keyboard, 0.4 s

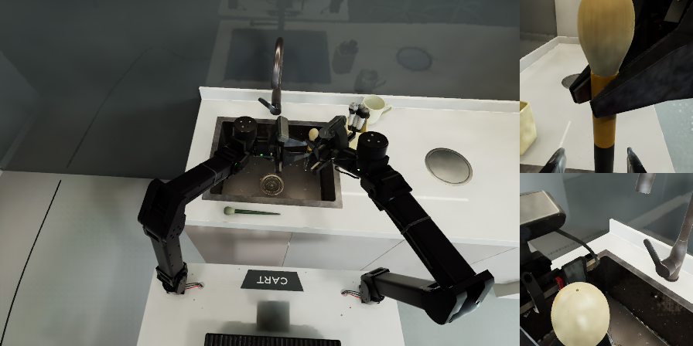R 145 630 480, -67 26 69, 72 0 70, 13. L 127 674 484, 100 6 -2, -1 -3 -100, 40. Camera 912, 0 86 51, 100 0 0

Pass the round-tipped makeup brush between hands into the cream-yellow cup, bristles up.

R> d20 r6 w21 e5 x13 L> a69 f8 w5 k21 q12 j4
